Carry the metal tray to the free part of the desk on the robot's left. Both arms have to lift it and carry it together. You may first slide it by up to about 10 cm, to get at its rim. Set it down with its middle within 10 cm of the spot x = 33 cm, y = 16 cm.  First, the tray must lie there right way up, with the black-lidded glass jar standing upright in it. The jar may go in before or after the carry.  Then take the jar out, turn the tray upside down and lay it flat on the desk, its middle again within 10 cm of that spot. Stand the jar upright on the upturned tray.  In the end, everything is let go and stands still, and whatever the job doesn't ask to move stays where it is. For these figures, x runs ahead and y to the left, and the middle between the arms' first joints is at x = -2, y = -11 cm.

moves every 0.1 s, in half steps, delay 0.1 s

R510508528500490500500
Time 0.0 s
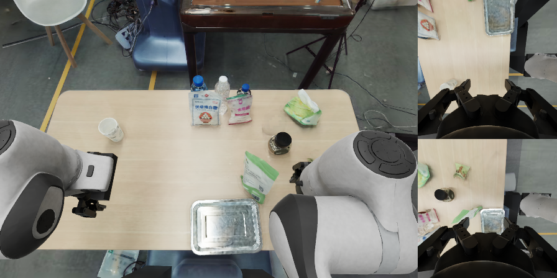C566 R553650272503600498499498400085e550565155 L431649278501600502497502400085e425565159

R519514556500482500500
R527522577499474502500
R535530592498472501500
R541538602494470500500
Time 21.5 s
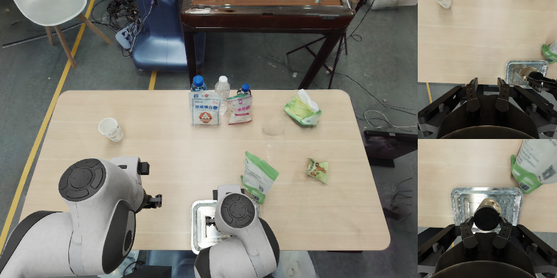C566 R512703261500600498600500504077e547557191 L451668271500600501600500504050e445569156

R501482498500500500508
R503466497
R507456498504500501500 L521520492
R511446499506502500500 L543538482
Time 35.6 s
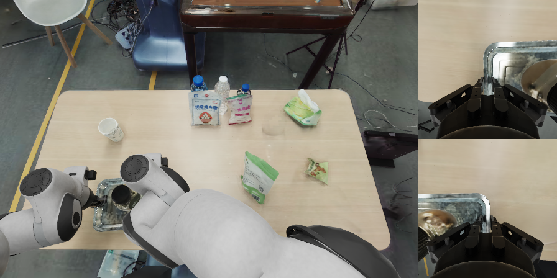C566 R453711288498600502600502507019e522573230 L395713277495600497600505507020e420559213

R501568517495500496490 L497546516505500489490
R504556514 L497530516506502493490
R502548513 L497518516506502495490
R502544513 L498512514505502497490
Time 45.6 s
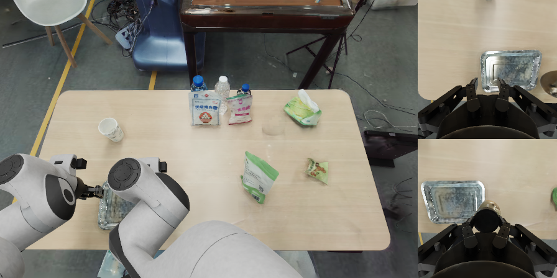C566 R459693277502600499600498507058e531563214 L399695282504600500600496506049e439558202

R606468467503498505490 L580502484502494509500
R588470472 L561500485502494509500
R593472474503496505490 L563502485502494509500
R596472472503494505490 L565502486502494507500
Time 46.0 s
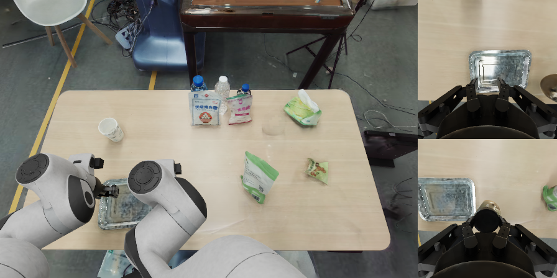C566 R469692276502600499600498508058e535560208 L411696282503600499600497506049e443559199

R606474473501494504490 L575504487502494507500
R588476476503496505490 L556502486502496507500
R592476477503496505490 L558504486502496507507
R595476476503496505490 L560504487502496507507
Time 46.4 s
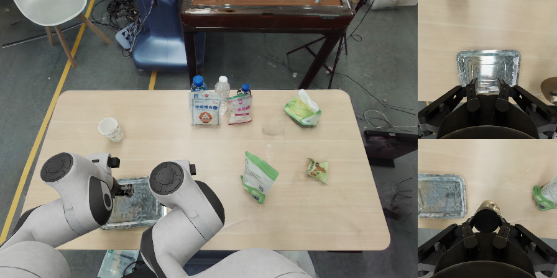C566 R480691275503600499599498511058e539559203 L423697283503600499600497506049e445559198

R604478475502494507490 L572506488502494507507
R586478478502496507490 L554504487502494507500
R590478477504496507490 L561504491502496507500
R593480475505496506490 L564504494503496505500
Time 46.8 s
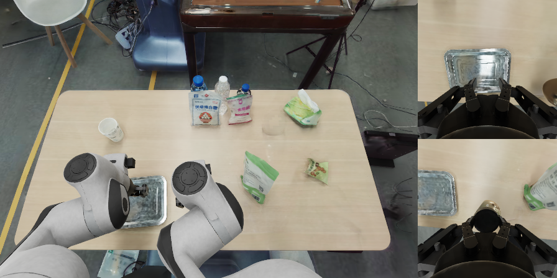C566 R492691275502600498599498514058e543558198 L434699283502600499600498507056e447560196

R602480474503494505490 L576506498503494505500
R581482474503496505490 L582516499503494503500
R557482475505498506490 L581524501
R532482476505498506490 L565538500
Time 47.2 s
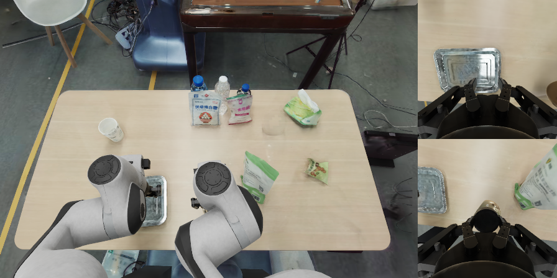C566 R502691274503600498599498515058e546557193 L445700283500600500600500507056e449560196

R517482478505498506490 L548550500
R513484479503498505490 L525562501497496497500
R512484481503498505490 L510568501495496494500
R511484483503500505490 L506568500494496492500e456506606
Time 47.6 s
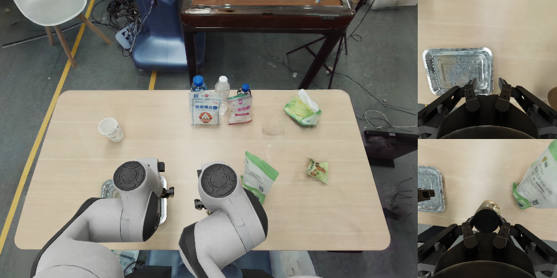C566 R504690273502600498599498516058e547557191 L452706283495600503600505507056e447560202

R510482488505500506490 L508562500495494488500e499514581
R505482497505500504490 L504554499497496491500e538522555
R501486502 L497550495e564526538
R496492505 L488554486e578528532
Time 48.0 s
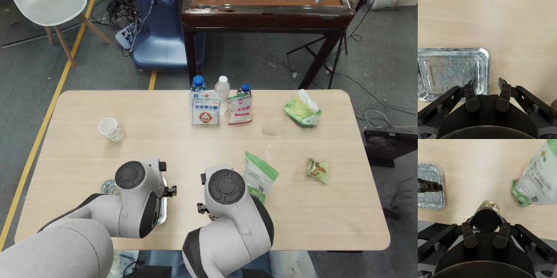C566 R506689271500600500599500516058e549557187 L455711285503600503600497509056e441560213

R496500505 L474556482493502508500
R497504503 L466554481494500513500
R497506503 L467546486494500513500
R497506503 L469544486494500513500
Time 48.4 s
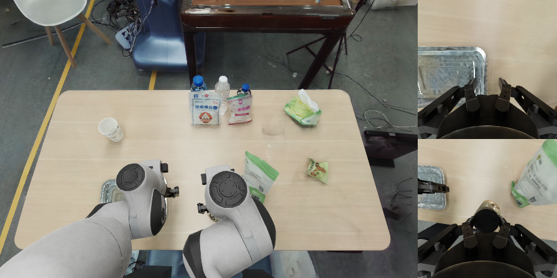C566 R506688271500600501599500517058e550557185 L456715284505600503599495509056e446562215

R497506503 L471542485495500511500
R497506503 L471540485495500511500
R497506503 L469540485493500508500
R497506503 L469536485493500508500
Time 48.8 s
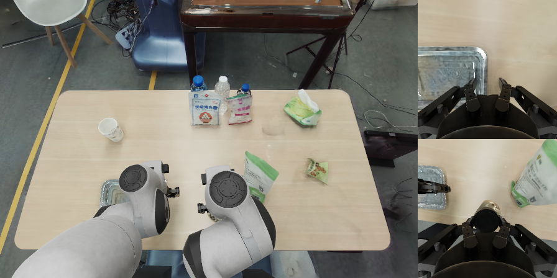C566 R506688271500600501599500517058e550557185 L456717285504600503600496509056e450564217

R497506503 L471534485493500508500
R497504503 L472530483493500508500
R496502505 L474530482493500508500
R496500505 L474530482493500508500
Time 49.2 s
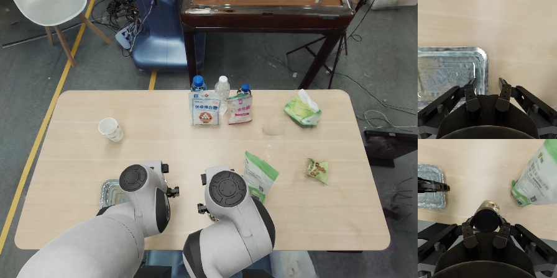C566 R506688271500600500599500517058e549557186 L456717285504600503600496509056e451564217

R496498505 L472530481493500508500
L474528482493500508500
L479522485494500507500
L488514492496500505500
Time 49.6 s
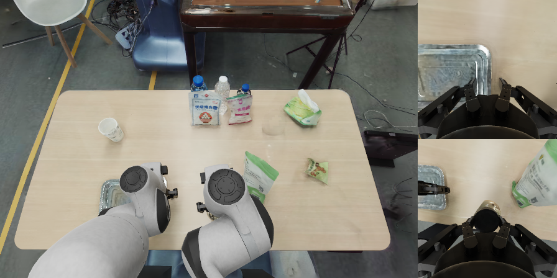C566 R505688271500600500599500517058e549557187 L453720283501600502600499509056e453565218

L499504498
L506498502
L508494502
L508494500
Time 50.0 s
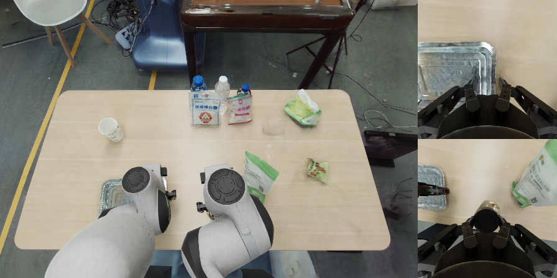C566 R505688272500600500599500517058e549557187 L452722283499600500600501509056e456567219

L504494499
L503496497
L503496497
L503496497
L503496497
L503496497
L507498498501500498488
